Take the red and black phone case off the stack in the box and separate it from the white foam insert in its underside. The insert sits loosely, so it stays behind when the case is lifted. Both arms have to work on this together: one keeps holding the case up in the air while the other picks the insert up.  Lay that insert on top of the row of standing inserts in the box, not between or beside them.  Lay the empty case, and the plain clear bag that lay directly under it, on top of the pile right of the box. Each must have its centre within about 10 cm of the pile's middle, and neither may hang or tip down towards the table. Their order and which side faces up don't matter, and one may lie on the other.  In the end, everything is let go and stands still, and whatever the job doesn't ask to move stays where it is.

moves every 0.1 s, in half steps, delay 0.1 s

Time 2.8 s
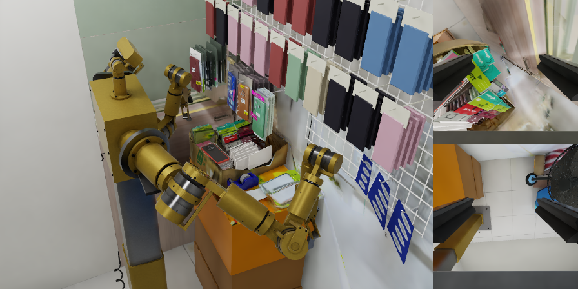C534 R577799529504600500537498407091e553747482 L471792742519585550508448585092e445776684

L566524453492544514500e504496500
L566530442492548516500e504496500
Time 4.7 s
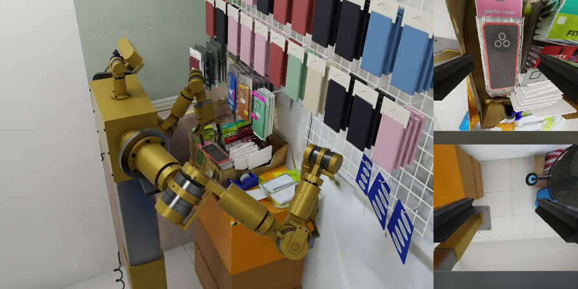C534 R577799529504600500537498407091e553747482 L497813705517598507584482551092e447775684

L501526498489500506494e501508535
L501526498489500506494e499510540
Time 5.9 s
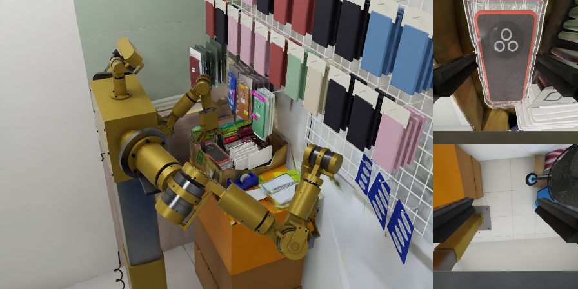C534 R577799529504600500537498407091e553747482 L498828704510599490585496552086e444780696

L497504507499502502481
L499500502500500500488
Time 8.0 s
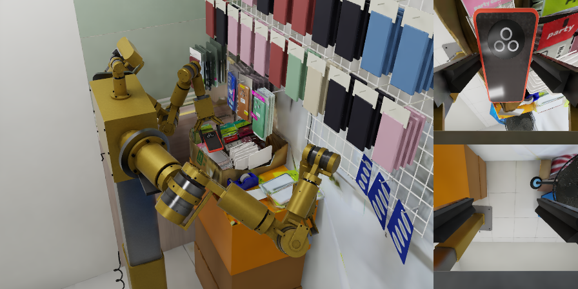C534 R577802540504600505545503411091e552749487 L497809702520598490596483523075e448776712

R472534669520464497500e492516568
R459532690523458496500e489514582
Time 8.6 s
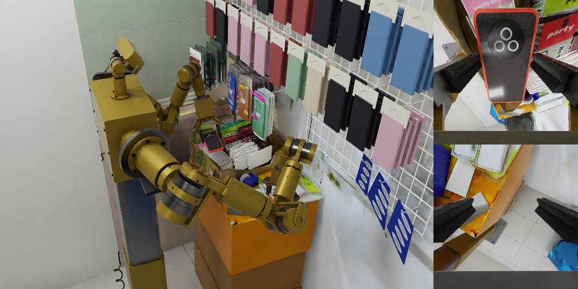C534 R563811601503594533581518443091e548753511 L497809702520598490596483522075e448776712

R377494707526450482500e467490599
R369486695526450478500e465486594
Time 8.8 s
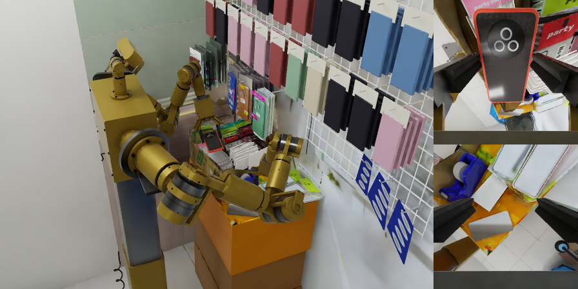C534 R552811624501590543591517462091e545752521 L497809702520598490596483522075e448776712

R365478679527450476500e463482589
R361472660527454476500e461480581
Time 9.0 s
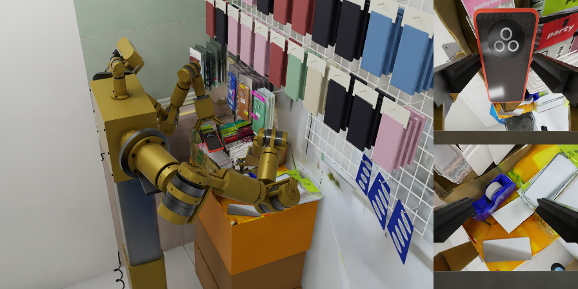C534 R539810645500585553597511481091e541751530 L497809702520598490596483522075e448776712

R367472635524458477500e460478573
R375470614522462477500e463476565
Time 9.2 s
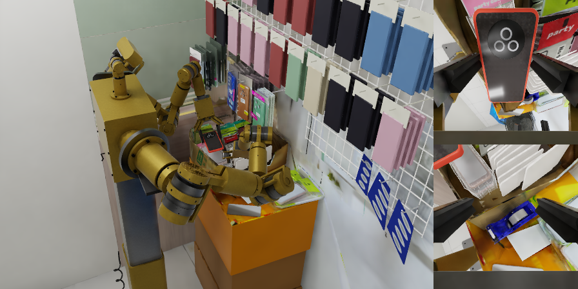C534 R525807661499579561600503498091e537749538 L497809702520598490596483522075e448776712

R390472592519468480500e466478553
R408476569516472482500e472482543
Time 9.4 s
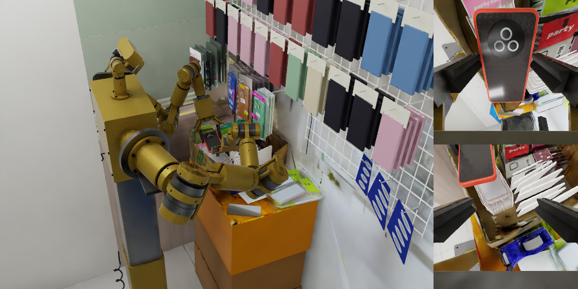C534 R513804672497574567599495511091e534747544 L497809702520598490596483522075e448776712

R431480548511480487500e480486529
R460488525507490492500e487492516
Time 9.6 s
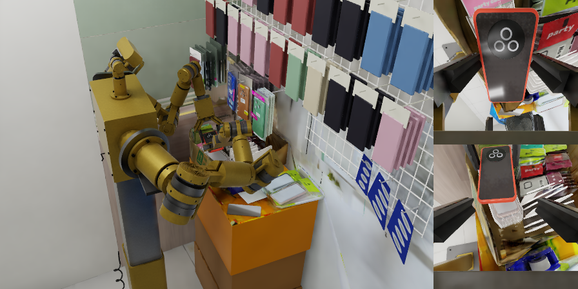C534 R504801679495571570597488520091e531745548 L497809702520598490596483522075e448776712

R486496509e495496507
R497500503
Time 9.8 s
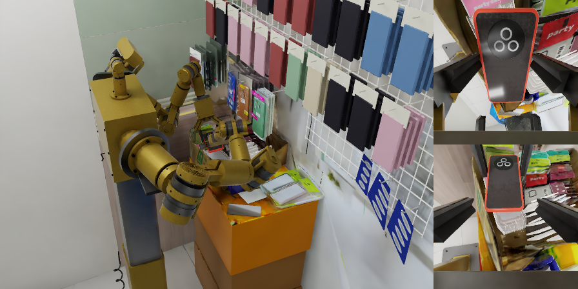C534 R501801681494570572596485522091e530744550 L497809702520598490596483522075e448776712

hold
hold
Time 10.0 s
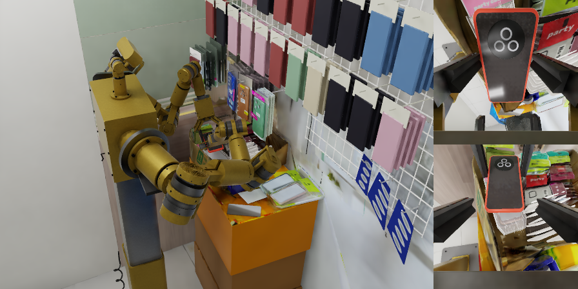C534 R501801681495569572596485522091e530744550 L497809702520598490596483522075e448776712

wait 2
R497508512e491502507
R494528536e469506524
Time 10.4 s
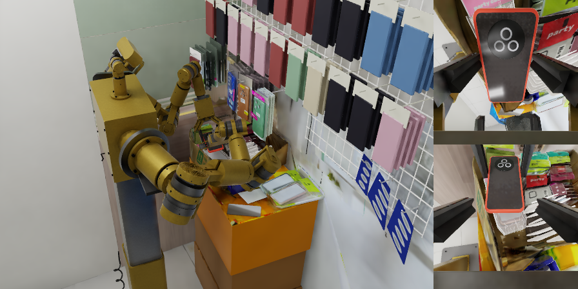C534 R501800681494569572596485522091e530744550 L497809702520598490596483522075e448776712

R487544549e454510535
R483538536e459508527
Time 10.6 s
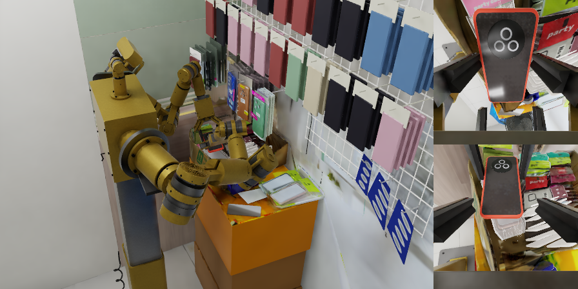C534 R501804687495569572596484522091e526744553 L497809702520598490596483522075e448776712

R488518515e480504513
R495504502
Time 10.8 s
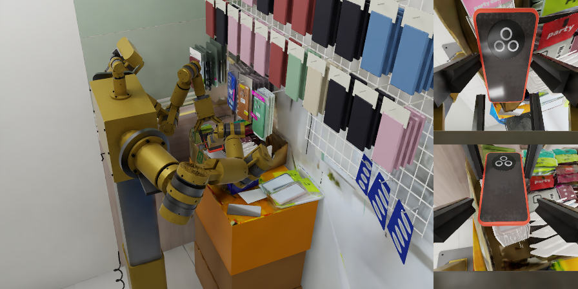C534 R500807690495569572596484522091e523745555 L497809702520598490596483522075e448776712

hold
hold
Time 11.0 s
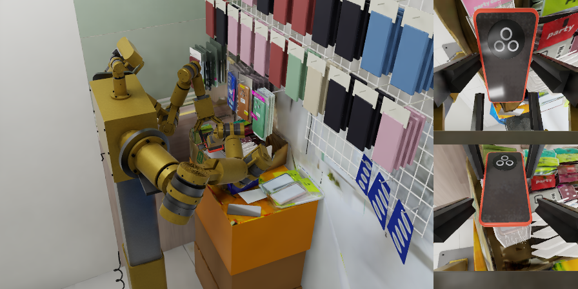C534 R499807690495569572596485522091e523745556 L497809702520598490596483522075e448776712

hold
R500500500500500500477
R500500500500500500477
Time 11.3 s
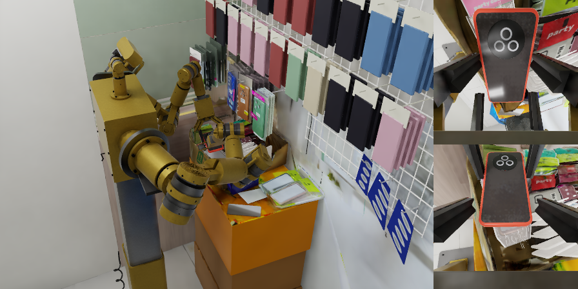C534 R499807690495569572596485522087e522745556 L497809702520598490596483522075e448776712

R500500500500500500484
R500500500500500500492
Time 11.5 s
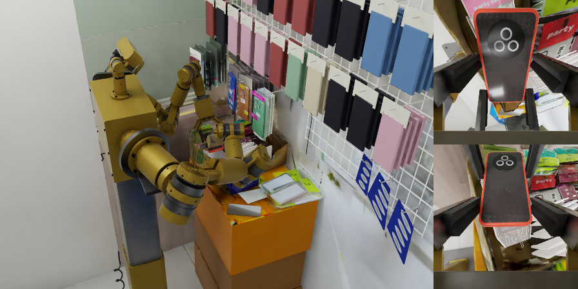C534 R499807690495569572596485522075e522745556 L497809703520598490596483522075e448776712

R500500500500500500492
R500500500500500500492
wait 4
L500500500500500500517
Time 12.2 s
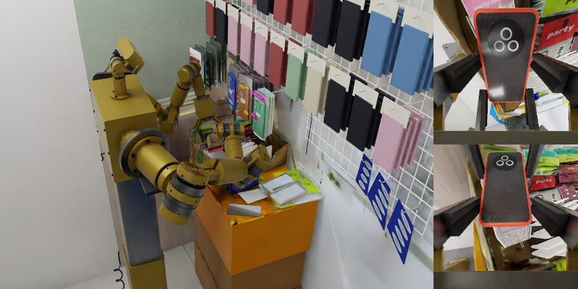C534 R499807690495569572596485522075e522745556 L497809703520598490596483522075e448776712

L500500500500500500517
L500500500500500500513
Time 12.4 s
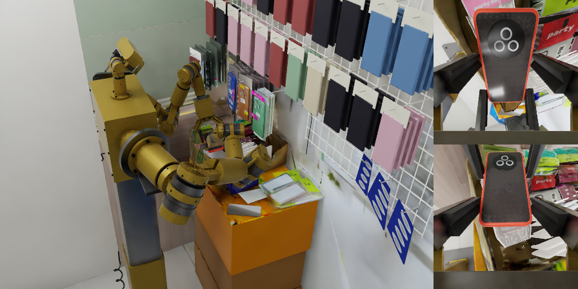C534 R499807690495569572596485522075e522745556 L497809703520598490596483522077e448776712

hold
hold
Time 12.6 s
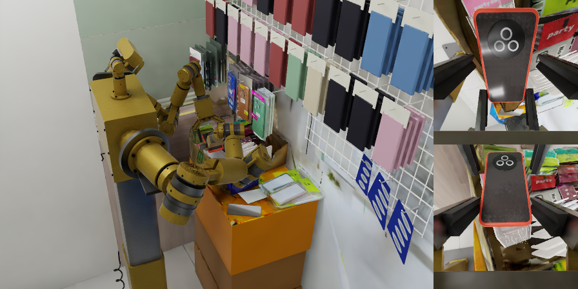C534 R499807690495569572596484522075e522745556 L497809703520598490596483522091e448776712

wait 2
L504470501502492494500
L506440502504486489500
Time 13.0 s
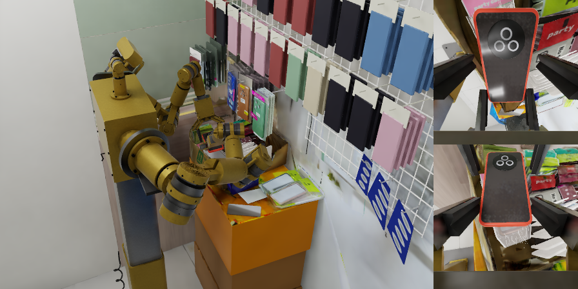C534 R499807690495569572596484522075e522745556 L497809703520598490596483522091e448776712

L506458511506494491500
L504488512
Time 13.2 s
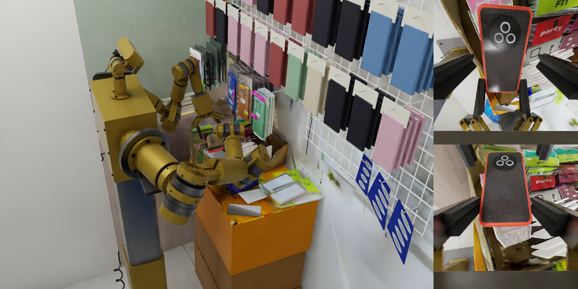C534 R499807690495569572596484522075e522745556 L497803701523597492594480528091e451772719

hold
hold
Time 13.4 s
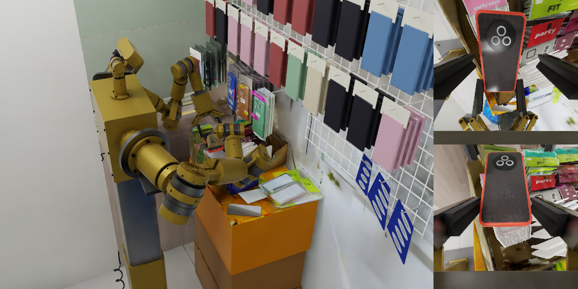C534 R499807690495569572596484522075e522745556 L498801703525597493593478528091e451771721

R503500497499502502490e501504498
R514496486500506506490e505516487
R534494473499514513490e511534472
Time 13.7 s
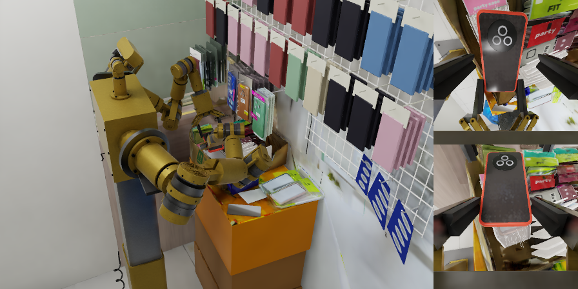C534 R500807690495569572597486521075e523746555 L498801703525597493593478528091e451771721

R564492457498524516490e514548458
R598490442500532517490e515558446
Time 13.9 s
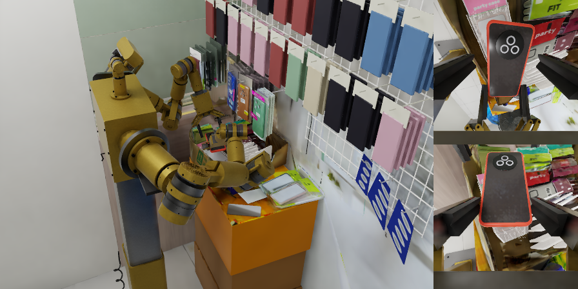C534 R504806686496569572598491515075e524750552 L498801703525597493593478528091e451771721

R636490427501542513490e515564435
R670496402500550511490e514564426
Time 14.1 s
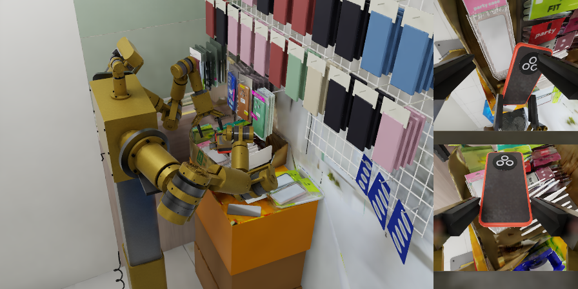C534 R516804680502569572600496501075e525756546 L498801703525597493593478528091e451771721

R690502379499554508490e512562421
R696506358499556504490e509554422
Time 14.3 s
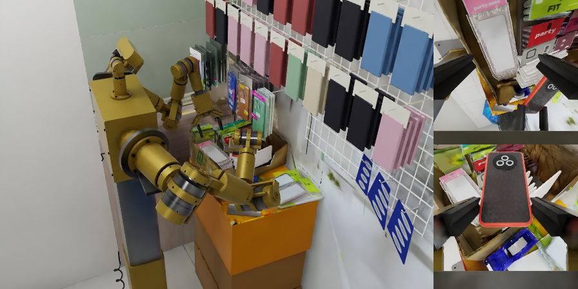C534 R535803669513569571598500482075e527762538 L498801703525597493593478528091e451771721

R686504350497556501490e506546425
R659504354498550499490e504536435
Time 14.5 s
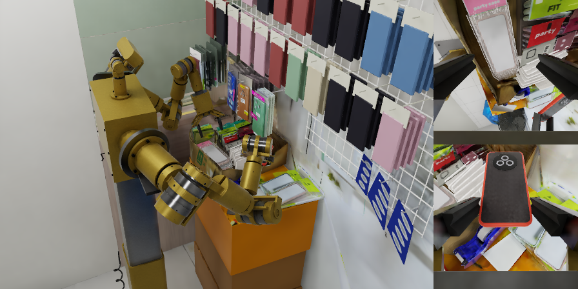C534 R556803654527570566592501461075e527768530 L498801703525597493593478528091e451771721

R617500379499538497490e502528447
R567504423498522499490e500516468
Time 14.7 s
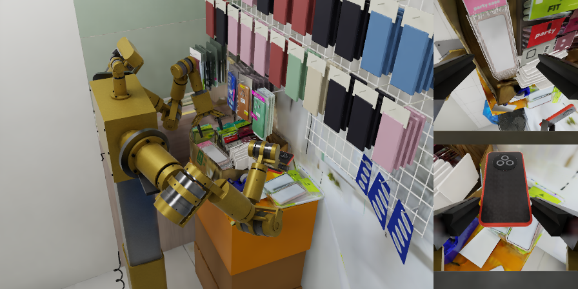C534 R572803639538570560584501446075e528771524 L498801703525597493593478528091e451771721

R524502471498508499490e501506487
R505502493
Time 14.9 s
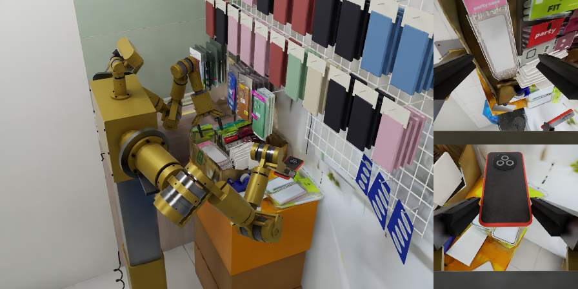C534 R577803633542570558581500441075e528773522 L498801703525597493593478528091e451771721

hold
hold
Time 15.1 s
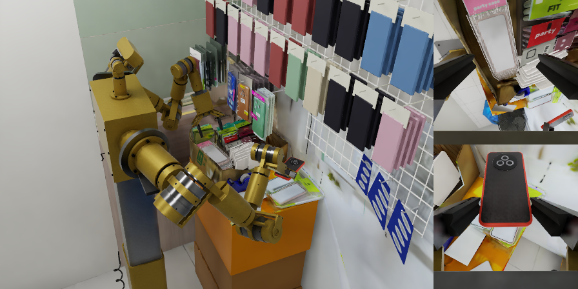C534 R578803632542571557580500440075e528773522 L498801703525597493593478528091e451771721

hold
L499512504497496501495
L498524506496492505495
L494528509496490509500
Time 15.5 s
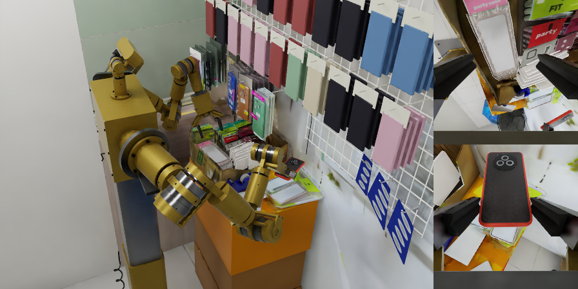C534 R578803632542571557580500440075e528773522 L497803703525597493593479530088e450772721

L494528509496492509500
L495528507495492507500e484508519
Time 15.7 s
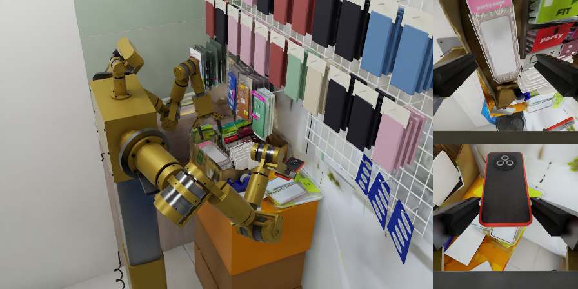C534 R578803632542571557580500440075e528773522 L497806703522597492593482533086e449773722

L495526507495492507500e484508519
L494526510497492507495
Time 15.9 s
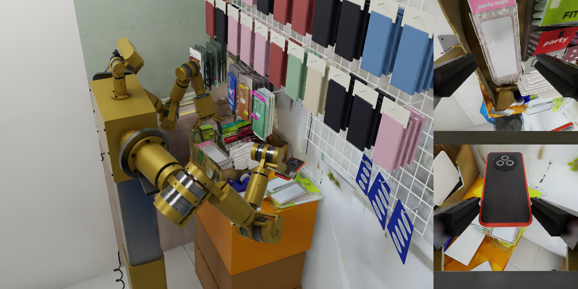C534 R578803632542571557580500440075e528773522 L497808704520598491592485536086e447773724

L494528509497490507495
L494528509497490507500
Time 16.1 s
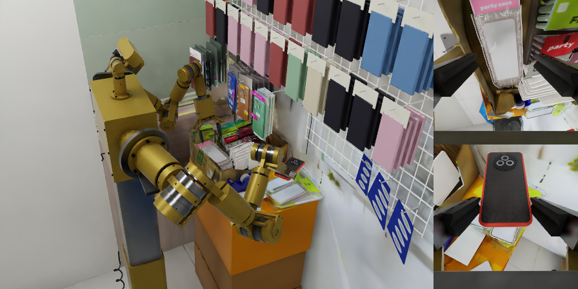C534 R578803632542571557580500440075e528773522 L496810705518598490592487538085e446774724

L494528509495492507500
L494528509495492507500
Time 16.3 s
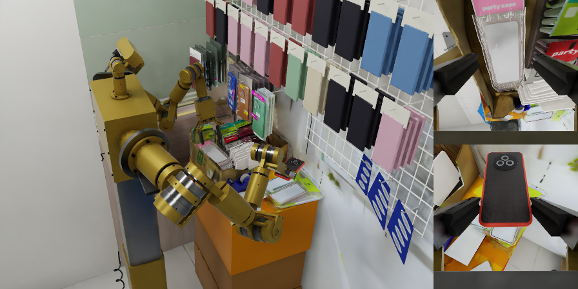C534 R578803632542571557580500440075e528773522 L496813705516598489591490541081e445775725

L493528508497492507500
L496526505498492506500
